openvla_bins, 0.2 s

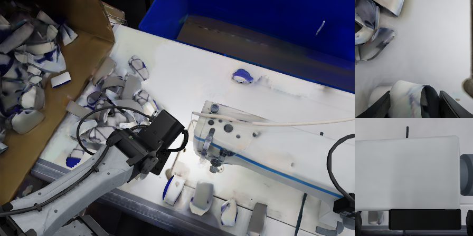R 362 123 498, 16 -1 99, 94 31 -15, 98. L -78 86 765, -6 5 100, 88 47 3, 44. Camera 812, 0 -43 -90

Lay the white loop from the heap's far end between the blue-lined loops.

128 128 128 128 128 128 255 132 144 131 128 133 142 106
